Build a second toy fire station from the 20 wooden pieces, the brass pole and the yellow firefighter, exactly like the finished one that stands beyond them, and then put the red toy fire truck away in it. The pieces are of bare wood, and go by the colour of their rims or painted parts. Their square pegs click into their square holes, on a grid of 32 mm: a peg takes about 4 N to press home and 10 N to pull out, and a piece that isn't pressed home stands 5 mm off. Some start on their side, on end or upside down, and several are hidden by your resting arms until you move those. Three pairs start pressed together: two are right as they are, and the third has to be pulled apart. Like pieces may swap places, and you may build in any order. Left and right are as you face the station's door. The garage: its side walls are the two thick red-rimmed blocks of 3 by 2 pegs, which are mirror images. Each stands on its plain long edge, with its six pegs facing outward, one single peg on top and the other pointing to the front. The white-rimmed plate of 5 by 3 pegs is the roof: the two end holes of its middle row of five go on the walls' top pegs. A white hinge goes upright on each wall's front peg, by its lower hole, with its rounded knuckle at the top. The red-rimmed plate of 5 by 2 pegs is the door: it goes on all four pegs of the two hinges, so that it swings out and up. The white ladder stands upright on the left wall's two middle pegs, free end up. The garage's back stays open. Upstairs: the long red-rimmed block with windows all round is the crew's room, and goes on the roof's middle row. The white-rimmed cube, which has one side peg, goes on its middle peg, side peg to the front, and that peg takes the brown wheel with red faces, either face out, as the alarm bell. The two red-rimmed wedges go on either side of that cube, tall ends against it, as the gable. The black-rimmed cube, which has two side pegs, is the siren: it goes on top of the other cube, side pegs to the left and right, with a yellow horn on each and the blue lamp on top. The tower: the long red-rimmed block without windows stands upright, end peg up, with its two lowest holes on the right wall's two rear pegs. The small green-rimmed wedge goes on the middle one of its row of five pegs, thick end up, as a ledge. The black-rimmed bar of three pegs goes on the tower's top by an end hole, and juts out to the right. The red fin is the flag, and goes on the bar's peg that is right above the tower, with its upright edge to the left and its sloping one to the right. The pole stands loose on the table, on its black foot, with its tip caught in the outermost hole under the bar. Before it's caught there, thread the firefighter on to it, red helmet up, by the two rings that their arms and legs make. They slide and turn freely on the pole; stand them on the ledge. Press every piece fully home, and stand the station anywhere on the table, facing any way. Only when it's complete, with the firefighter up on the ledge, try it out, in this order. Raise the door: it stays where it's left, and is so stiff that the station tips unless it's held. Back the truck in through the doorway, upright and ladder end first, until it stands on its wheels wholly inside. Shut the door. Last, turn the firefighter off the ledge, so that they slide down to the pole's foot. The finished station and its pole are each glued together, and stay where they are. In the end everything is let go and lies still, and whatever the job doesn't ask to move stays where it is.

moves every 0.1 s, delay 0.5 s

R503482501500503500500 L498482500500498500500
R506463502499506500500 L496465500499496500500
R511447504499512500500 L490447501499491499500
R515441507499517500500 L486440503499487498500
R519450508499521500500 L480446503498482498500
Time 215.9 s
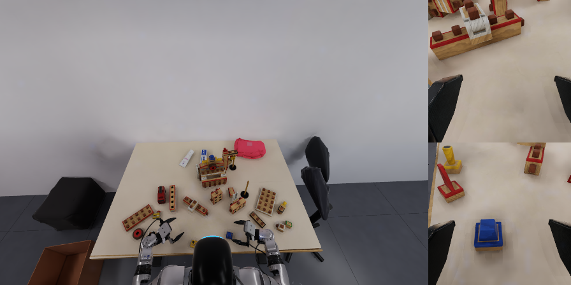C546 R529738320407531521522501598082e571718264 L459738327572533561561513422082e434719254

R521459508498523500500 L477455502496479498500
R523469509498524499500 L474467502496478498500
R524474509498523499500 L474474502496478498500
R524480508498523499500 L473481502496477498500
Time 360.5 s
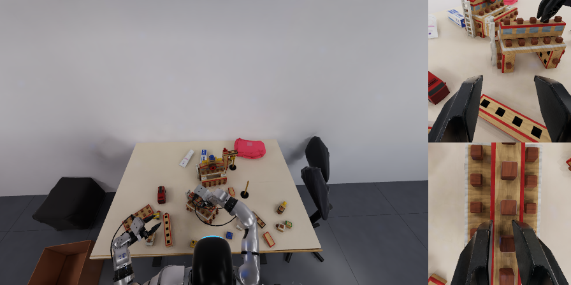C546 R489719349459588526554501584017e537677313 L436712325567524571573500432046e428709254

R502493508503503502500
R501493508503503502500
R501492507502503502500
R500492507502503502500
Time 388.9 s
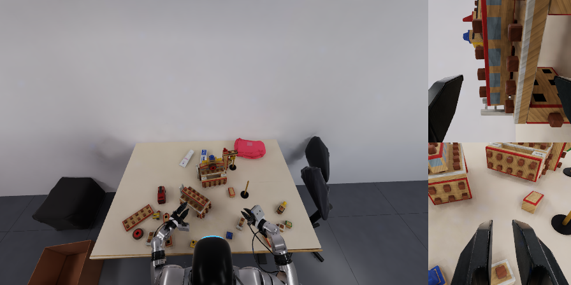C546 R542718339435534568573503568017e576711266 L468728349557501582499600499081e447729269

hold
L507499510
L513498519
L510502516
L509506514
L509506514499499501500
L510504516
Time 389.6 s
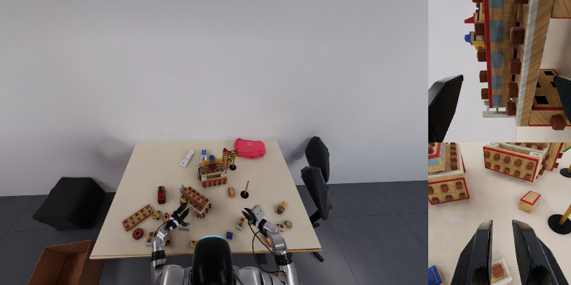C546 R542718339436534569574502567017e576711265 L469727349557500582500600500081e447729270

L508505514
L507503511
L506503509
L506503507
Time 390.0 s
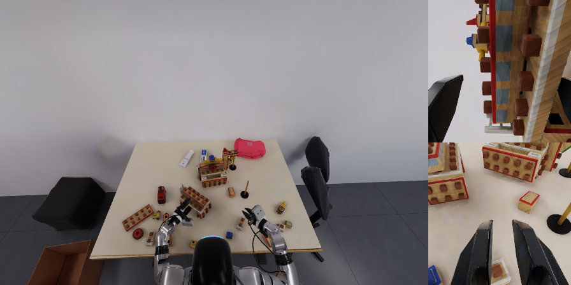C546 R543718340436534569574502567017e576711265 L473726355558499582501600501081e449730275

L504503505
L504503505
L504502506
L504502506
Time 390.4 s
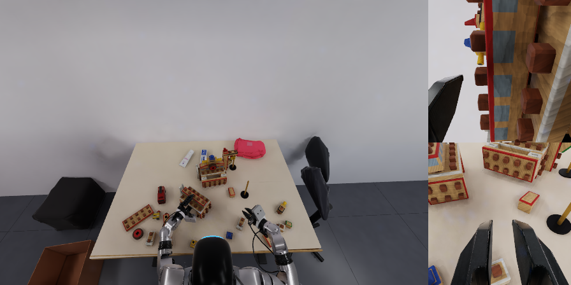C546 R543717340436534569574502567017e576711265 L475726359557498582501600501081e450729279

L503503503
L501504501
L501503501500500501460
L501503501500500501460
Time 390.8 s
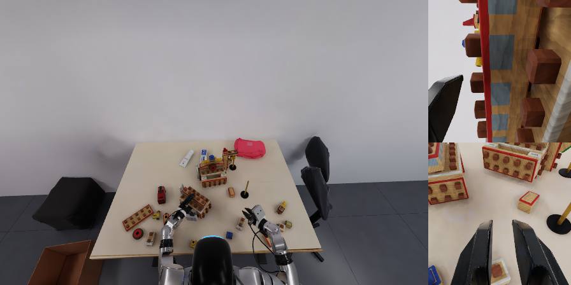C546 R543718340436534569574502567017e576711265 L477726361557499582501600501081e451729281

L501502501500500501460
L501503500499500501460
L501503500499500501460
L501503500499500501460
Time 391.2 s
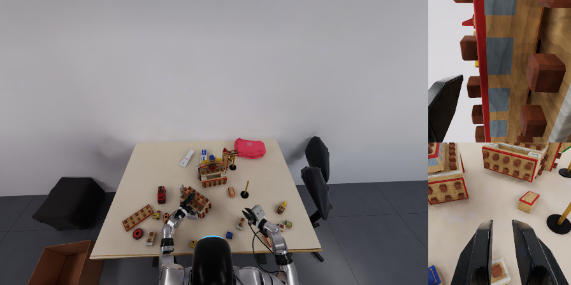C546 R543718340436534569574502567017e576711265 L478727362557499582501600501075e452729282

L501503500
L501503500
L501503500
L501503500
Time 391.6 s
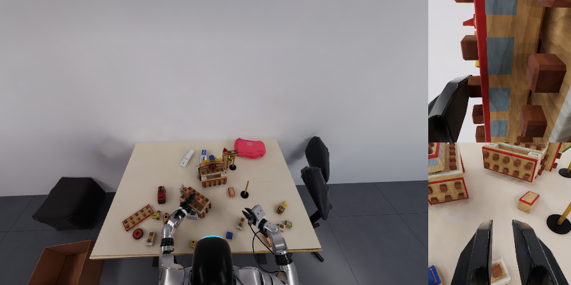C546 R543718340436534569574502567017e576710265 L478727362557498582502600501064e452729282

L501503500
L500502500
L500502500
L501502500
L501502500
hold
L500502500
L500502500
hold
L500503500500500500514
L500504500500500500508
L500508500499500501506
L499508499498500501500
L499510499497500502500
L498513498496500503500
L498515498495500504500
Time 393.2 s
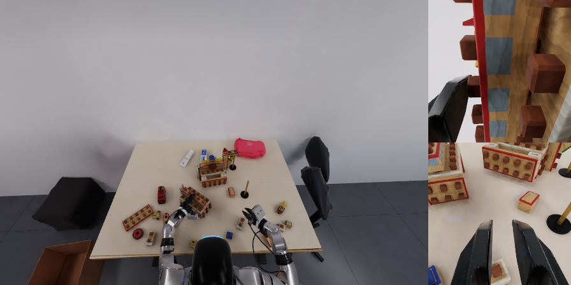C546 R543718340437534569574502567017e576710265 L478727363557499582501600501069e452729282

L498515498495500504500
L498515499495499504500
L498514499495499503500
L499514499495500503500
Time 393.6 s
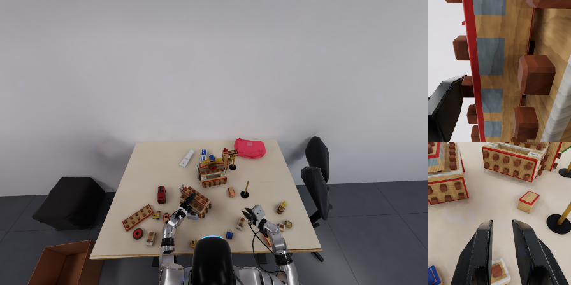C546 R543718340437534569574502567017e576710265 L478728363557497582502600502073e452729282

L499514500495500503500
L499514499495500503500
L499514498495500503500
L498514498495500503500
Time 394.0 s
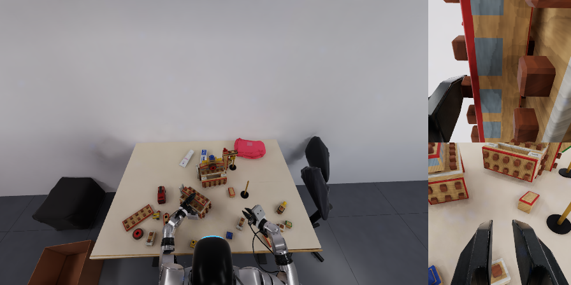C546 R543718340437534569574502567017e576710265 L478728363557498582501600502073e452728283

L498514498495500503500
L498514498495500503500
L498514497495499503500
L498514497495499503500
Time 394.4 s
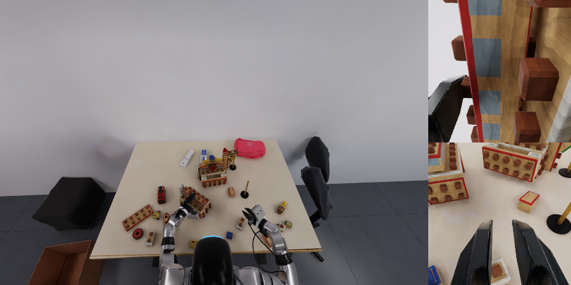C546 R543718340437534569574502567017e576710265 L478728364557498582501600502073e452728283

L498514497495499503500
L498514497495500503500
L498514497495500503500
L498515497495500503500
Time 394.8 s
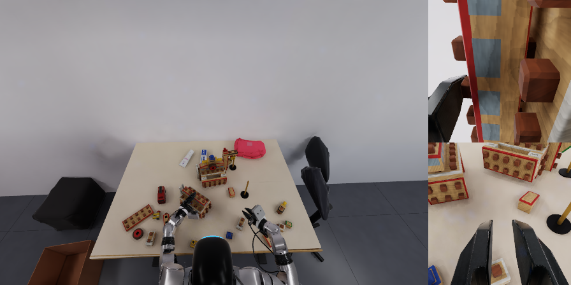C546 R543718340437534569574502567017e576710265 L478728364557498582501600502073e452728283

L497515497495500503500
L497514497495500503500
L498514497495500503500
L498514498495500503500
L497514497495500503500
L496514496495500503500
L496514495495500503500
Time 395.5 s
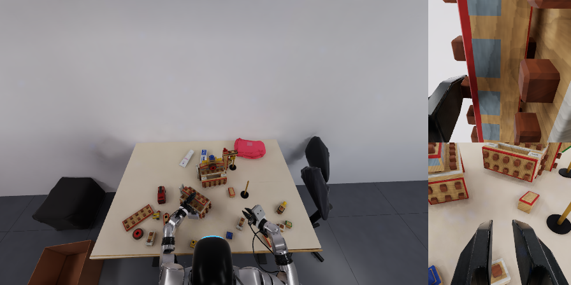C546 R543718340437534569574502567017e576710265 L478728364557498582501600502073e452728283

L496514496495499502500
L496514496495499502500
L497514497495499502500
L497514496495500502500
L497514497495500502500
L498514497495500502500
L497514497494500502500
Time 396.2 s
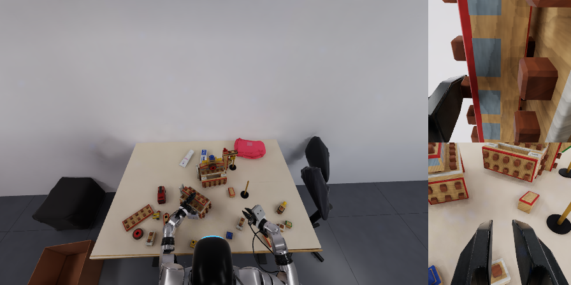C546 R543718340437534569574502567017e576710265 L478728363557498582501600502074e452728283

L497513497495500503500
L497514497495500502500
L497514497495499502500
L497514497495499503500
L497513497495499503500
L498514497494500503500
L498514497495500502500
L498514497495500502500
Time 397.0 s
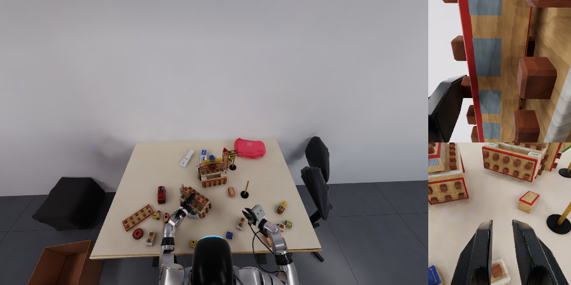C546 R543718340437534569574502567017e576710265 L478728363557498582501600502074e452728283

L497514497495500502460
L497513497495500502460
L497517497493500503460
L497517497493500503460
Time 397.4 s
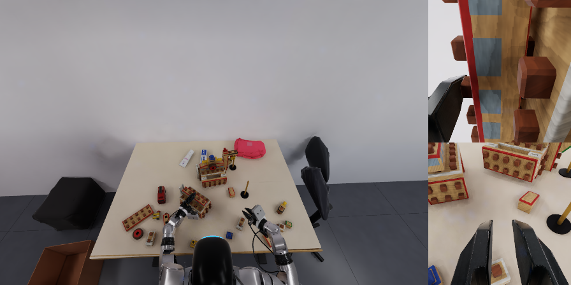C546 R543718340437534569574502567017e576710265 L478728363557498582501600502074e452728283

L497517497494499503460
L497516497494499503490
L497516497494499503490
L497517496494500503490
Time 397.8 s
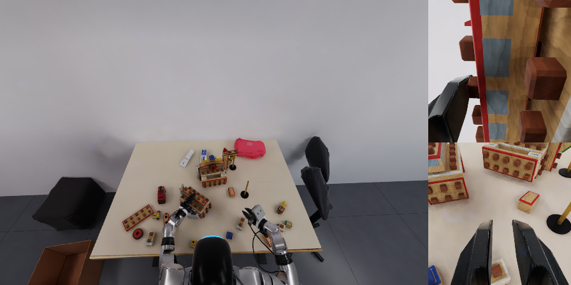C546 R543718340437534569574502567017e576710265 L478727363557496582502600504064e452728283

L497516496494500503490
L497516496494500503460
L497515497494499503460
L497516497494499503460
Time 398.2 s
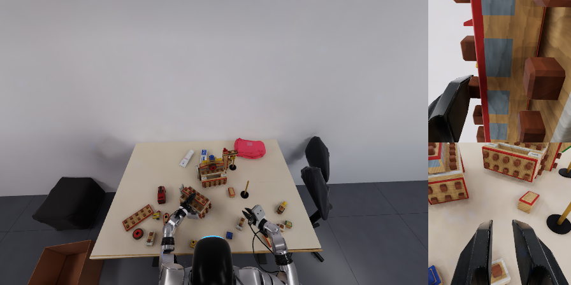C546 R543718340437534569574502567017e576710265 L478727363557497582502600503062e452728283

L497516497494499503490
L497515496495500503490
L497516496495500503490
L497516496495500502490
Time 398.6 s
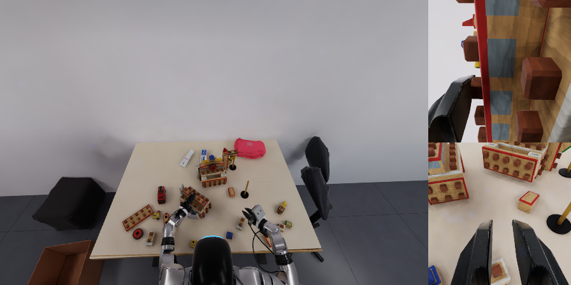C546 R543718340437534569574502567017e576710265 L478727363557497582501600502059e452728283

L497516497494500503490
L497515497495500503490
L497515497495500503490
L499505499498500501490
L500496501501500499490
L500492501503500498490
L501488501504500497490
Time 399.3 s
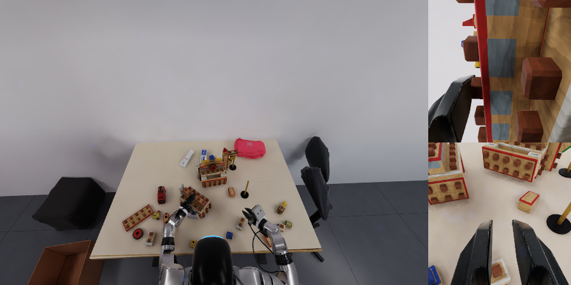C546 R543718340437534569574502567017e576710265 L478727363557497582501600502059e452728283

L506490497503501497490
L510491493503502498490
L516491487503503498490
L519491484503504498490
L520491484503504498490
L517492486503504499490
L513492490503503499490
L510492493503502499490
L510492493503502499490
